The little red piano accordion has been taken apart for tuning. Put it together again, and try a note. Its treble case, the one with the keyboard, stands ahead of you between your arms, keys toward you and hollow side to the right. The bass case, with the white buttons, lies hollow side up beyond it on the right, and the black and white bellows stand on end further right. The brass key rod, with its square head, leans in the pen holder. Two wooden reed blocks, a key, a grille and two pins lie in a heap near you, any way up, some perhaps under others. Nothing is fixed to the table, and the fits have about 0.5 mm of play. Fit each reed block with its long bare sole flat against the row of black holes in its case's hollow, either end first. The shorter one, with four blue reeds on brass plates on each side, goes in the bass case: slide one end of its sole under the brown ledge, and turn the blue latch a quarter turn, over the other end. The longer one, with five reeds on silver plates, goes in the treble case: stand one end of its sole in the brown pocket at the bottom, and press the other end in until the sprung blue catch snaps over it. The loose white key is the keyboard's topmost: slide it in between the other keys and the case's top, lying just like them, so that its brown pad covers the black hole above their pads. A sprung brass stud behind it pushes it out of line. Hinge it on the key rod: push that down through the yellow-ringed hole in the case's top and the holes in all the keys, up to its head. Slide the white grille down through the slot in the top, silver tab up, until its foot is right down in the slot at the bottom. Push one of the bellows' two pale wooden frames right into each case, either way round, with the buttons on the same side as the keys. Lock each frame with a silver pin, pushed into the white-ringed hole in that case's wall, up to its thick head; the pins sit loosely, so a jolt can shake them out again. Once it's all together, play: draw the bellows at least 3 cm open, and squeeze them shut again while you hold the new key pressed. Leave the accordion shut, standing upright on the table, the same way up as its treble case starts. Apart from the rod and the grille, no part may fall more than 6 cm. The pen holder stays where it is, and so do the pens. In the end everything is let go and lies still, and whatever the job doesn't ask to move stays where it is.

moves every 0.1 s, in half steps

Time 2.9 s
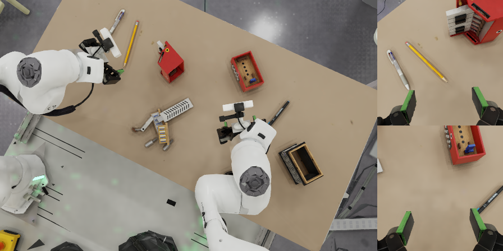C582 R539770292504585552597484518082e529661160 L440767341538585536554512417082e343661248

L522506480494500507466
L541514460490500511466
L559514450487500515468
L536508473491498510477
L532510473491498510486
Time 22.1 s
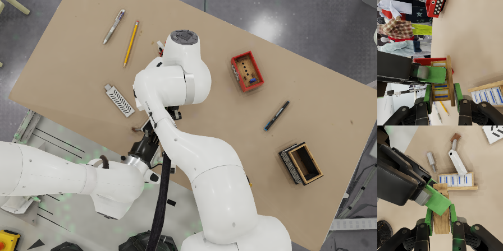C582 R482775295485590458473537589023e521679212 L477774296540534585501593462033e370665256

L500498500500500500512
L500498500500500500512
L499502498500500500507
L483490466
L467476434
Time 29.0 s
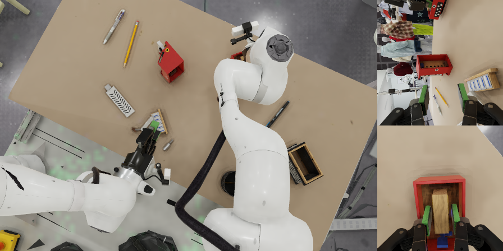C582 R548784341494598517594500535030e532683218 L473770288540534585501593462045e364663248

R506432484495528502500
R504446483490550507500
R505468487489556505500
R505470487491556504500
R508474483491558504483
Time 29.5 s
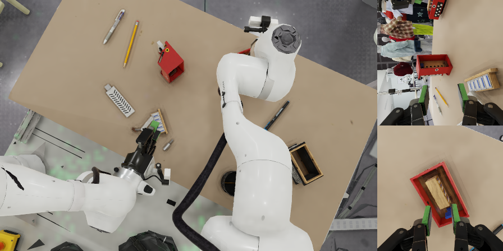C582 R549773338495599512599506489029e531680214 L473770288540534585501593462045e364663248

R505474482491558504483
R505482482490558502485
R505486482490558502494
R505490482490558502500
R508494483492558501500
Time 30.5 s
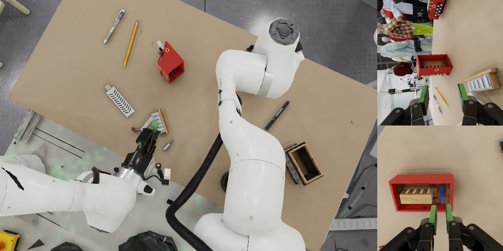C582 R552773330500600500538500407012e528681215 L473770288540534585501593462045e364663248

R501500497498508501500
R500494500
R502496499
hold
hold
hold
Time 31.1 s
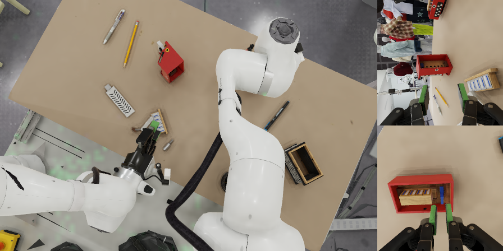C582 R552773330499600500536500407012e527681216 L473770288540534585501593462045e364663248

hold
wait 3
R502522499
R502544499
R501550502
R499538503
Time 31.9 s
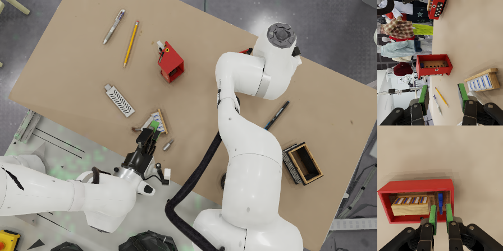C582 R552780330500600499536500407012e527682217 L473770288540534585501593462045e364663248

R498512501
R501504502
R501502502500498500487
R501502502500498500487
R501502502500500500489
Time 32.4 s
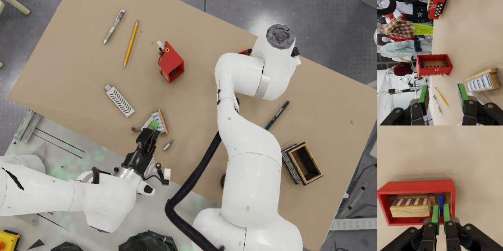C582 R552781330499600500537500407005e527683217 L473770288540534585501593462045e364663248

R501502502500500500495
R500502500500472500495
R500502500500444500495
R500502500500418500495
R500502500500400500495
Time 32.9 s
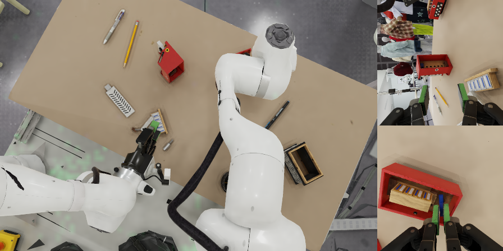C582 R552781330500600499576499435005e529683217 L473770288540534585501593462045e364663248

R500502500500394500495
R502502499501394502495
R502502499501400502495
R502502499501406502495
R500502500502422499495
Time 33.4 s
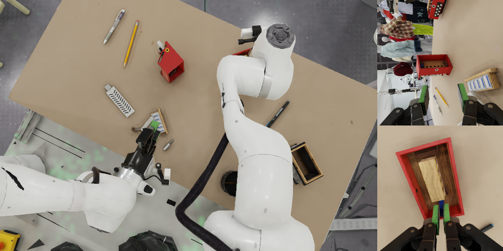C582 R552781330500600499598501521005e533682217 L473770288540534585501593462045e364663248

R501502497502436499495
R502502499502466499495
R502502499500492500495
hold
hold
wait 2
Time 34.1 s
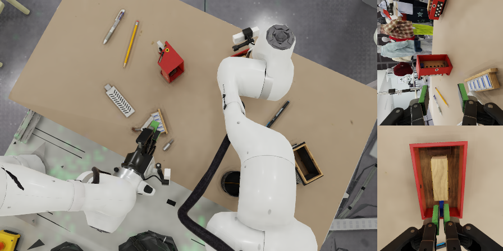C582 R552781330500600499591500542005e534682216 L473770288540534585501593462045e364663247

R500502500500500500514 L502506504489506525474
R500500500500500500508 L502510510481512550474
R500500500500500500508 L504502518471514559477
L500502515473516558486
R499470492500498500500 L497512508472518556495
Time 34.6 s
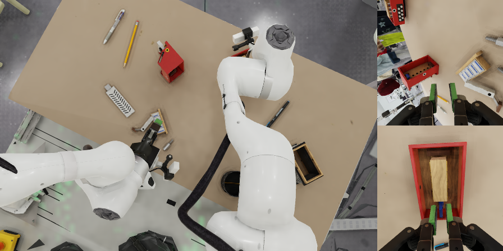C582 R552782330500600500591500542013e534682216 L474773290530561573463578450019e360662245

R499448483500496500500 L500508509471520554500
R496446447500482504500 L503508507472522550500
R497478453500484504500 L502506504479516531500
R498496435501482506500 L502504504477516532500
R495492428503472507500 L500504504472526541500
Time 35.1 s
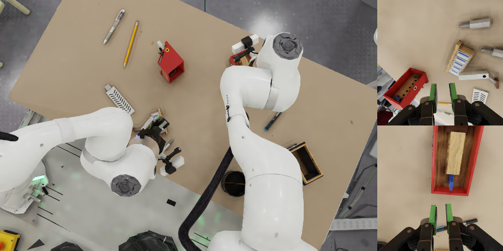C582 R552773319497600499584503555013e534674205 L473775292511585552426542448019e363663251

R491478401502468510500 L504506509462528547500
R494476398505468511508 L506504513462530543500
R493484405504468509508 L502506505461532541500
R494488407504468509506 L503502507458532538500
R493482405504468509500 L503502512457532536500
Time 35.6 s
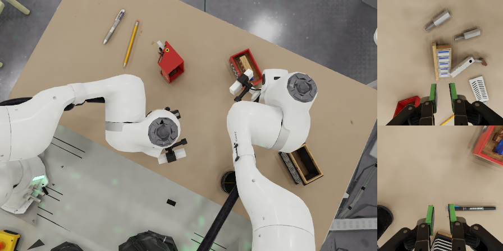C582 R551768294490599499563507577021e534664183 L473778295485597519406492467019e373668265

R493480405505468511500 L505504511454532534500
R495482404507468510500 L506502508455532531500
R495482404507468510500 L505500511451530528500
R492482403506468508500 L506500513450530524500
R492482403506468508500 L506500513446530522500
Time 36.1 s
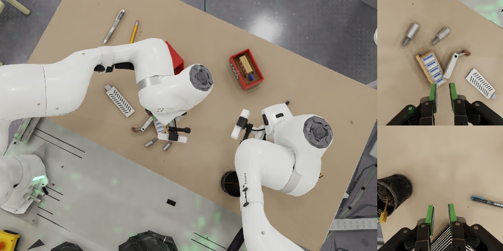C582 R549763270483598500537507593021e533661159 L473780297460591485408461507019e388683284

R493482405507468510500 L507498512448528521500
R495482404508468509500 L507498510447526519500
R495480404508468509500 L509498511444526516500
R494482402508468509500 L508498514442524512500
R495482404508468509500 L513496514454518509500
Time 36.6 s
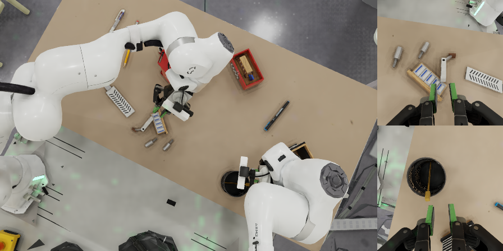C582 R548758246475597500508502600021e531665135 L473781300441567455421463548019e405711296

R499490444506482504500 L510496509468512507500
R498498481 L506492504486506502500
R498506505 L502492504
R498504505 L501494506
L501494502
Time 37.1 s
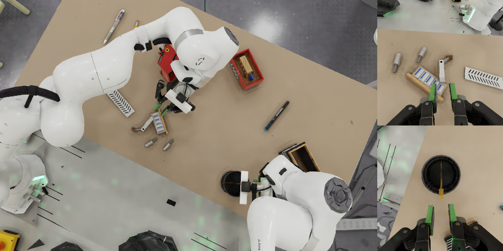C582 R548757241474597501503500600021e531668128 L473781300438561451423466555019e412726293

R496498500 L504502498
L504500498
hold
hold
hold
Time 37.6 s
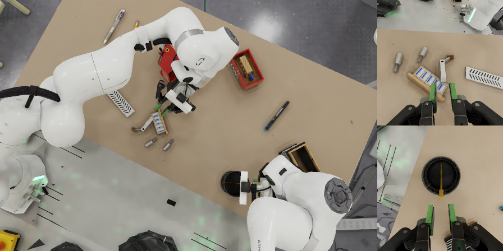C582 R548757241474596501503500600021e531668128 L473781300438561451423467555019e412725293

hold
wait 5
R496518500500502500500 L487512490
R489534500 L478522484
R489538500 L475522483
R493528503500502500500 L481516487
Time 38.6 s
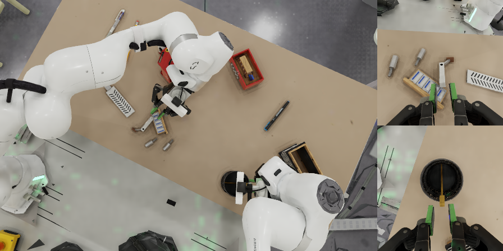C582 R546763241474596501503500600021e531668128 L470784298438561451423467555019e407717297

R495518502 L487514486497502499500
R495518502 L487514486
R496518502 L488510492
R498510501 L494504496
R498510501 L495506493
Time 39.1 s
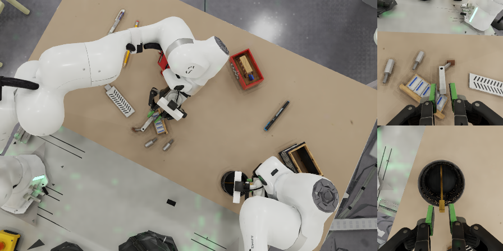C582 R545767241473596501504500600021e532668129 L467787296438561450423468556019e403712299

R496510502 L495508493
R496516502 L492510492
R496514502 L493506494
R499506503 L497502497
hold
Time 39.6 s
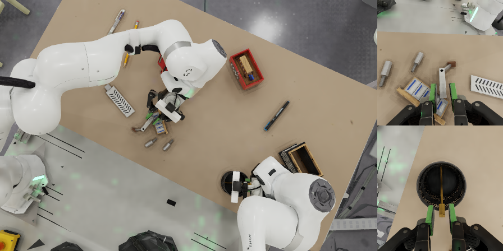C582 R544769241473596501504500600021e532667130 L466788294438561451423468556019e402711299

R501500502500502500479 L502498499500500500481
R501500502500502500479 L502498499500500500481
R500500500499502498480 L502500499500500500484
R502500499499500498490 L500500500500500500490
R502500499500500500491 L500500500500500500490
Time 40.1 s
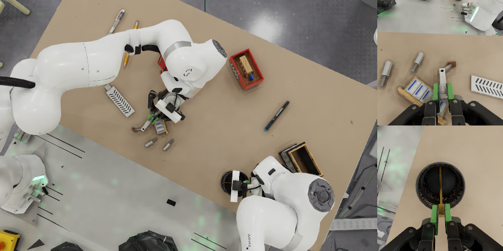C582 R544769241474596502505500600009e531667129 L466788294438561450423468555010e402710299

R502502499500500500491 L500500500500500500490
R502502499500500500491
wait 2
R504462500 L500460504502496499490
R509424500 L501420506503494497490
R510392498 L499390533507476486490
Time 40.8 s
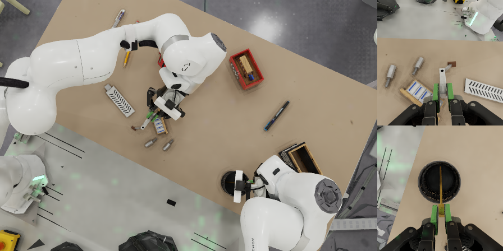C582 R546759241474596502505499600009e531668128 L467778296442564449420468551010e398706299

R508398494 L497396554512460477490
R504412505496512500491 L492418576506450473490
R499414513492522501491 L488432582504450474490
R482438530488540503491 L499448588498450477490
R473466543485556505491 L497454593497450477490
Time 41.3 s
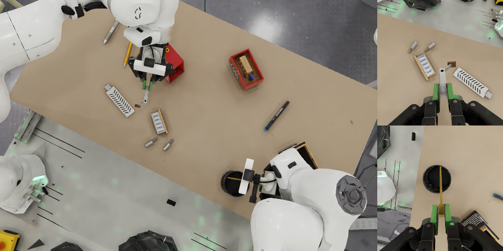C582 R545740245473596502528506596009e529668128 L466757318484575436401487509010e378689302

R463484556484560503491 L498468604490450478490
R463480560486560502491 L498478606488450477490
R459476566486562504491 L499494607480450480490
R457478567485562505491 L498504610476450480490
R453480573485560505491 L502526608469450479490
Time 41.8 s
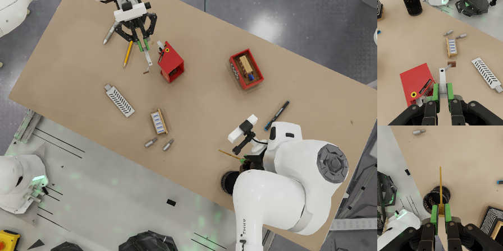C582 R535736261472596504575519564009e526663142 L465754347530562427407502463010e365692311

R451478578485560505491 L503538606464450479490
R449480582485562505491 L502562589461456480490
R449482582485560505491 L503576575459460481490
R448482584485560505491 L505550537475478489490
R446482587485560505491 L505512511494492496490
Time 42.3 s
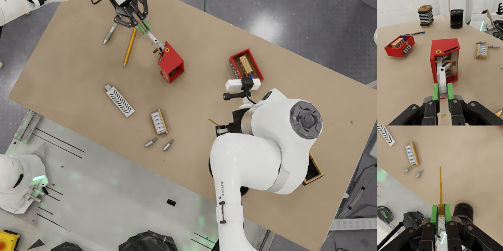C582 R522732282471596506595528510009e527661159 L465768365561532428424499435010e357707323

R445484588483560505491 L505486496506502504490
R444484590483560505491 L501494497
R445484590483560505491 L496512502
R447484589483560505491 L496506502
R446488587483560505491
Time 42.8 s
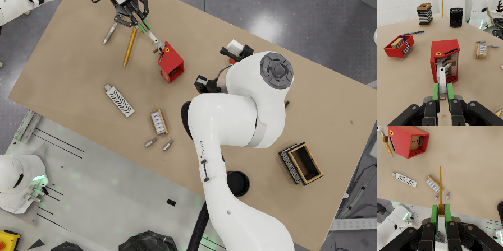C582 R509730304470595507583530453009e529663179 L465767365560534428424500436010e357706322

R446490587483560505491
R447490582483562505491
R449490582483560505491 L500504500
R451492578483560505491
R452494576483560505491
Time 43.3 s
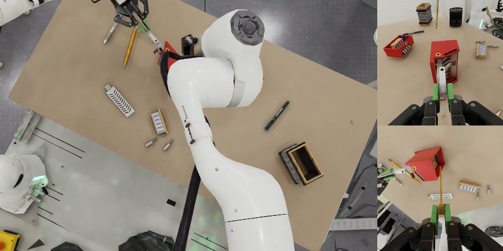C582 R496730326469595509541522412009e530670200 L465767364560535428423500436010e357705322

R456494569483560505491
R459494566481560506491
R463496560482560508491
R464498557482558508491
R469502549482558508491
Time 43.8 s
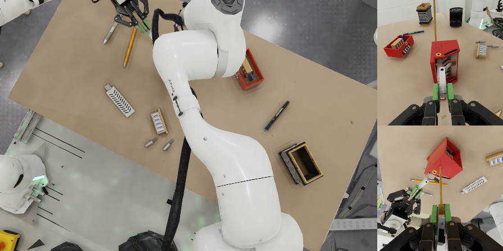C582 R486731342468594511486507401009e527681216 L465767365560535428423500436010e357705322

R469504544481560506491
R484502524491534504491
R492494506498508501491
R502490495
R501492497
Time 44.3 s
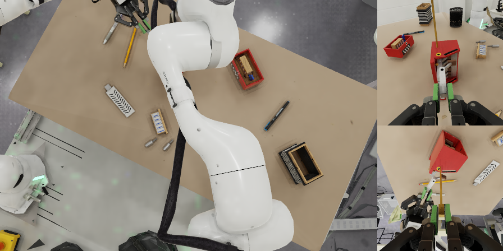C582 R484732346468594512466500406009e525687221 L465767365560535428423500436010e358705322

R497496499
R496494500
R497496499
hold
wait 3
L508500492503500501490
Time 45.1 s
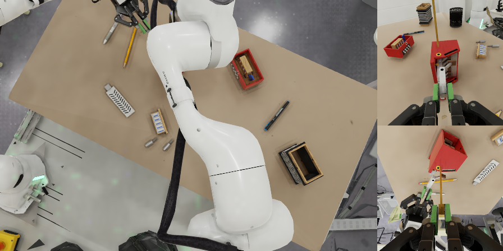C582 R483731346468594512466500406009e525687221 L465767365560535428423500436010e358705322

L513500485506500504490
L516502478510500507490
L514502478510500507490
L508506483
L507510486
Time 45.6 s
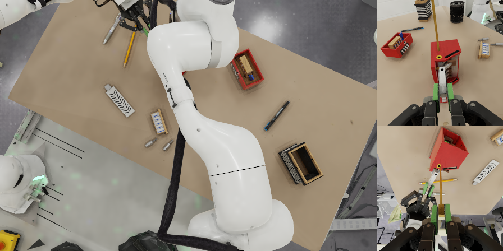C582 R483731346468594512466500406009e525687221 L469767360559541430423500436010e359700319

L508508488
L510502487499500498490
L511502484
L509504485497500499490
L508502488
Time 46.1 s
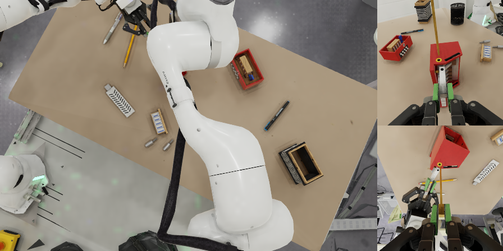C582 R483731346468594512466500406009e525687221 L472768357559539430423500436010e360700319

L509502490497500499490
L508502492
L506502493
L507502490
L505502491
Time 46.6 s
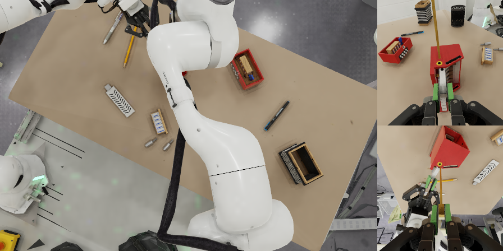C582 R483731346468594512466500406009e525687221 L474768356560538429423500436010e360700319

L504502494
hold
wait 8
L499500498499498498490
L500500496499496498490
L504500494
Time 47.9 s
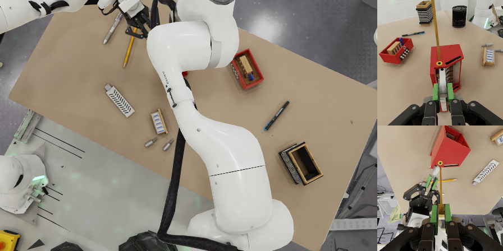C582 R483731346468594512466500406009e525687221 L474768355561537430425500434010e360699318

L507500490
L509500492
L510500493
L510500493
L511500491
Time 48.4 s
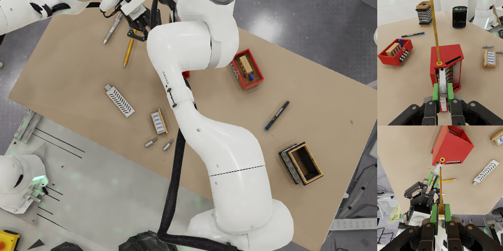C582 R483731346468594512466500406009e525687221 L476768353561537430425500434010e360698317

L508500494
L504500498
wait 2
L499498503503498501490
L496498502505498502490
L496498502506498504490
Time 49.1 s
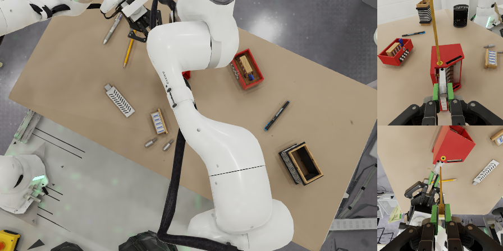C582 R483731346468594512466500406009e525687221 L476768352561539432425501434010e360697316

L494496501506498504490
L496498500
L496498500
hold
hold
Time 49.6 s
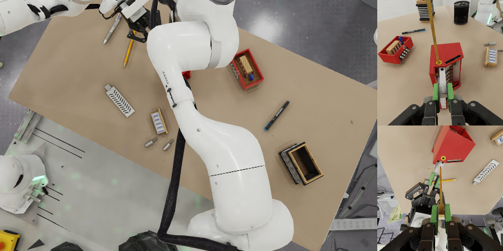C582 R483731346468594512466500406009e525687221 L476768352561542433426502433010e360694315

hold
L503498497
L508498492
L510498489
L511498491
L511498491
L511498491
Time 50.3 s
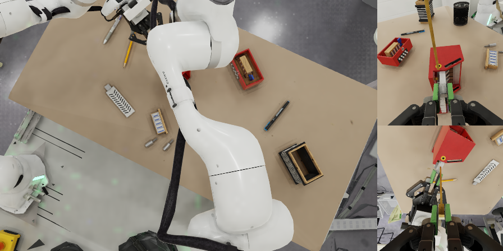C582 R483731346468594512466500406009e525687221 L478768350561541433425502433010e360694314

L508498492
L504498498
hold
hold
L502498499500500500532
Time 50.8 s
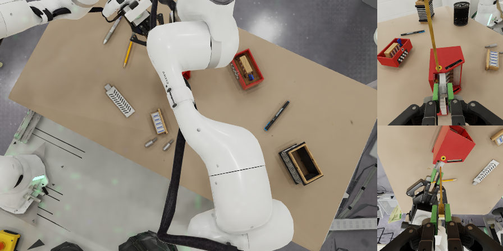C582 R483731346468594512466500406009e525687221 L478768349561542433425502433010e361694314

L502498499500500500532
L502498499500500500531
L502498499500500500522
L500498500500500500514
L500498500499500498505
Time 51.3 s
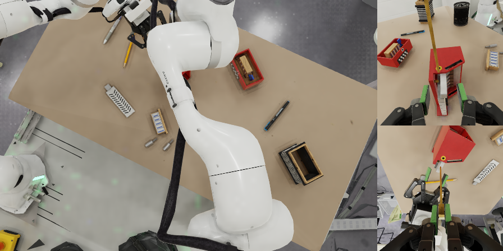C582 R483731346468594512466500406009e525687221 L478768349561542433425502433042e361694314

hold
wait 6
L508502503
L516504506501500502500
L522506506502500504500
L522510499502500505500
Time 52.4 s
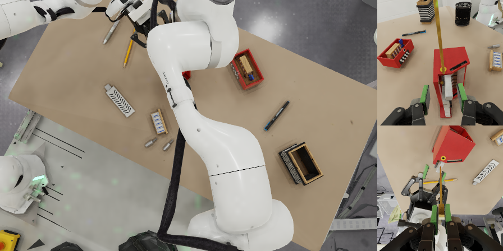C582 R483731346468594512466500406009e525687221 L481768350561542433425501433042e362695315

L518512492502498505500
L513514490504498505500
L510510489
L507506490504500505500
L508508492
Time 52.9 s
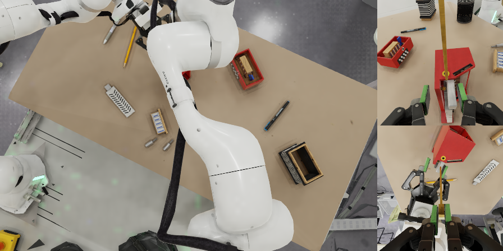C582 R483731346468594512466500406009e525687221 L484770347560545434426501433042e364695314

L509510492
L509510492502500504500
L505506498
hold
L499500503501500502460
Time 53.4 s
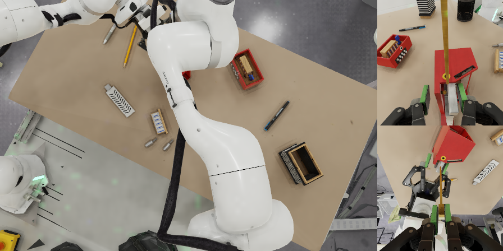C582 R483731346468594512466500406009e525687221 L486772346559546434426500433041e365695314

L498500501501500502460
L498500501501500502461
L499498503500500500470
L499500503500500500476
L499500503500500500476
